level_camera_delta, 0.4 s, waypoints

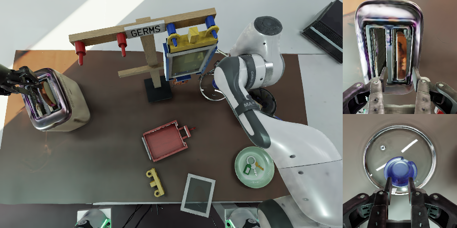R 255 659 269, 1 100 0, 74 -1 -67, 27. L -487 505 165, -1 100 0, 88 1 47, 46. Camera 763, 2 99 15, 100 -2 0

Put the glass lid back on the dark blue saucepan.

R501516500500500500556 L500500500500501500499
